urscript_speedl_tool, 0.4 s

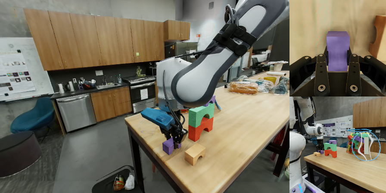R 87 339 398, 3 100 -2, 57 -3 -82, 36. Camera 364, -3 29 96, 100 9 0

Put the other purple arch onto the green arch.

speedl(in_tool([0.001, 0.001, -0.050, -0.01, 0.00, 0.00]), a=5)
rq_move(255)
